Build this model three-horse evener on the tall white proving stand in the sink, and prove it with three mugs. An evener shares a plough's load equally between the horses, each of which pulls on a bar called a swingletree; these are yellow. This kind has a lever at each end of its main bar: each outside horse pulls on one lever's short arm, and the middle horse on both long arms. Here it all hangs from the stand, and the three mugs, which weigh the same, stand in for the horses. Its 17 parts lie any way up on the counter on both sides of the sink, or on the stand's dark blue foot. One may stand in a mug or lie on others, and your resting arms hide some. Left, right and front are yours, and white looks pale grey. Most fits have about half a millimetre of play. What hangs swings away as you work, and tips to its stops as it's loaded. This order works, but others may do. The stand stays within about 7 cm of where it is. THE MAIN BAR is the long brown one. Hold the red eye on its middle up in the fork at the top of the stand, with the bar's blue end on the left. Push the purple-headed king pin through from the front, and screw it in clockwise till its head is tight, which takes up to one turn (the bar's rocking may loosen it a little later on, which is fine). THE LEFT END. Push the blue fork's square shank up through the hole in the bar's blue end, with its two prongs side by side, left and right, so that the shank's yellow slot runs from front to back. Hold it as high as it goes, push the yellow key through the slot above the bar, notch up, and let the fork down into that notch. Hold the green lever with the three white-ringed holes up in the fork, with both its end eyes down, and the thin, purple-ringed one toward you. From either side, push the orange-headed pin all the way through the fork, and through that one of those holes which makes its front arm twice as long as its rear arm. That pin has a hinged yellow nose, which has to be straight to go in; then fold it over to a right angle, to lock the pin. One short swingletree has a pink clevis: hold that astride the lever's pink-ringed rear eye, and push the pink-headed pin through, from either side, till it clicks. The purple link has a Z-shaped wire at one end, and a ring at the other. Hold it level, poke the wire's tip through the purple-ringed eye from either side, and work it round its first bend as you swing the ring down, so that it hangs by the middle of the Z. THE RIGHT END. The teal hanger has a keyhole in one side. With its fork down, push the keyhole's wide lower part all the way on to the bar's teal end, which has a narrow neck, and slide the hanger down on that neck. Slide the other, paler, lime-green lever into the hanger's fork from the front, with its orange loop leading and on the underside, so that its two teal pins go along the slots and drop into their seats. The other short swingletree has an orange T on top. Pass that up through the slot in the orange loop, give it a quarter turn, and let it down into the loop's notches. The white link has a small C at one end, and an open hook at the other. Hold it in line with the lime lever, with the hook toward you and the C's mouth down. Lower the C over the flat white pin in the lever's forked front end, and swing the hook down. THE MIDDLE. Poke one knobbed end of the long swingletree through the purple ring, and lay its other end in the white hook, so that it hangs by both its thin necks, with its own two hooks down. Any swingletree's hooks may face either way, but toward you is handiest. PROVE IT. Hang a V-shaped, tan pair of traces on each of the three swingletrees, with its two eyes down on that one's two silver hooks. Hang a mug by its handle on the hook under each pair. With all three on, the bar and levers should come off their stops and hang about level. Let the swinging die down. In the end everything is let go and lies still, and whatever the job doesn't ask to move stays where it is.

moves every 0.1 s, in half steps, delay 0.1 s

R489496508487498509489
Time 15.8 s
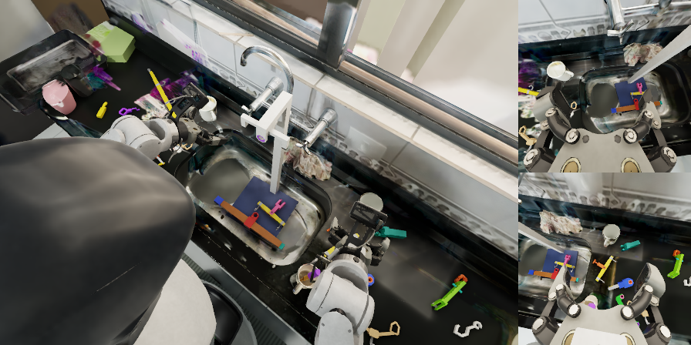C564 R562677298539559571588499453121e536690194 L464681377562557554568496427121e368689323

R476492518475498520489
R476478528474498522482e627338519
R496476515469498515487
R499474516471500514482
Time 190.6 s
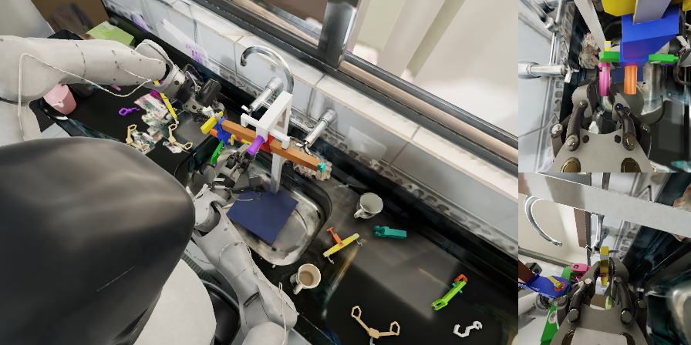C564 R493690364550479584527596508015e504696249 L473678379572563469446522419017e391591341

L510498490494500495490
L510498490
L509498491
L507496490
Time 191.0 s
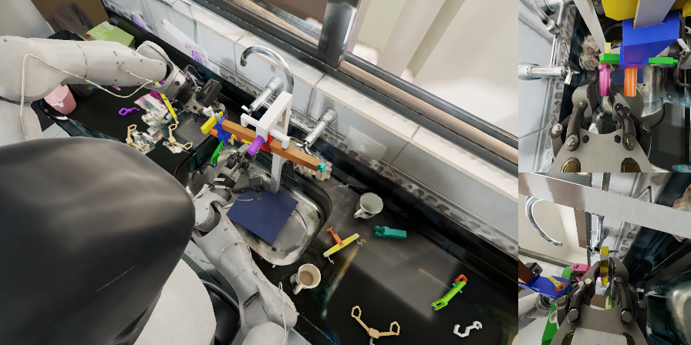C564 R493690364550479584527596508015e504696249 L473679379573561469446522419017e392591341

L507496490
L507496490
L507496490
L507496490
L507496490
L507496490
L507496490
L507496490
L507496490
L507496490
L507496493501502502490
L505496494502502503490
L504496495504500505490
L500498497504498505490
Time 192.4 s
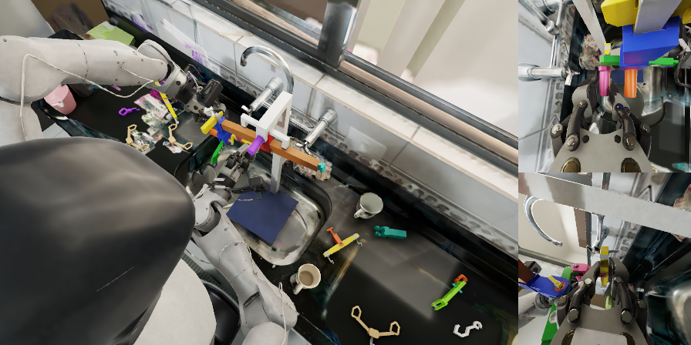C564 R493690364550479584527596509015e504696249 L474678379571563469446522419017e392590341

L499500498501498502490
L499502498498496497490
L499502498494496495490
L500502497494496495490
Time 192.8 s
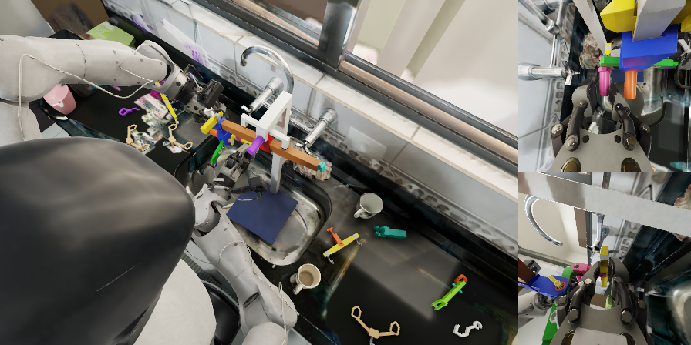C564 R493690364550479584527596509015e504696249 L474678379572563471447522418017e392589340

L502502499495498494490
L502502499495502494490
L504502499495506494490
L504502499496508495490
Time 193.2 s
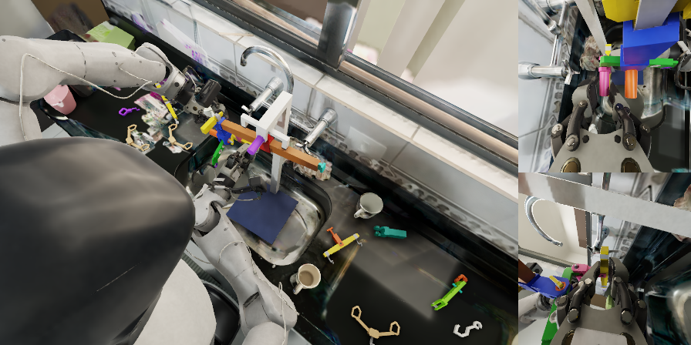C564 R493690364550479584527596509015e504696249 L473679379574560469447522418017e391591341

L506502498499506498490
L505500496500506500490
L505498496502506503490
L504498495504506505490
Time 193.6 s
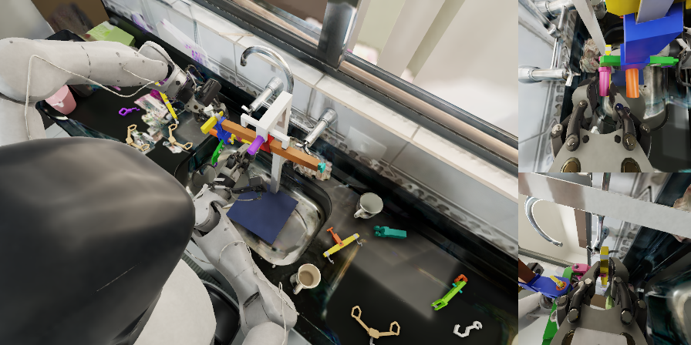C564 R493690364550479584527596509015e504696249 L474679379573559466444523420017e392593343

L502498496504504505490
L502498496502502506490
L501498494502498506490
L500500493502494506490
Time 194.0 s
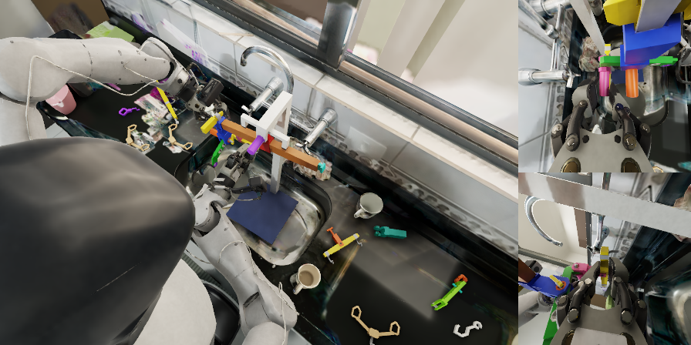C564 R493690364550479584527596509015e504696249 L474678379570563466442523422017e393592342

L500500493502494503490
L501498492501494502490
L506500491496498498490
L511500487494502495490
